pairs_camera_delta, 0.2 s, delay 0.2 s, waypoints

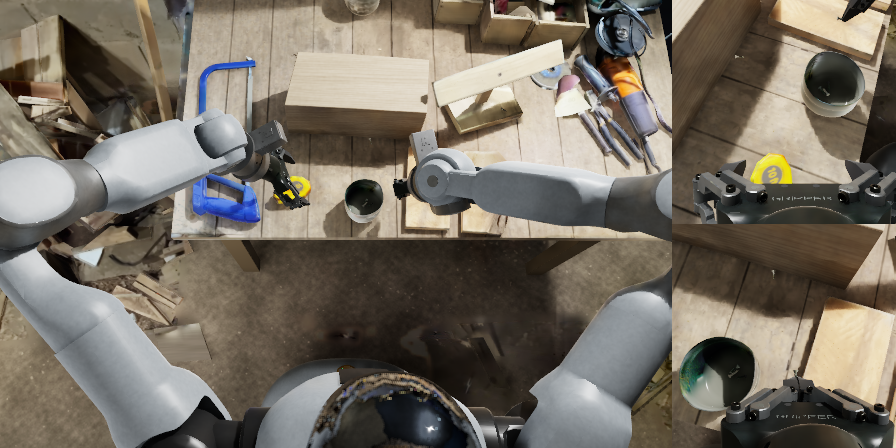R 151 -79 1161, -8 -2 100, 97 -22 7, 2. L -72 -87 1149, 43 16 89, 33 89 -32, 101. Camera 1169, 0 -30 -95

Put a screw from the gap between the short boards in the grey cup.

R: position x=-85 y=+23 z=-5 rotation rx=+0.6 ry=-0.7 rz=-1.3 grip=-1 | L: position x=+0 y=+0 z=+0 rotation rx=+0.0 ry=-0.1 rz=+0.0 grip=+1
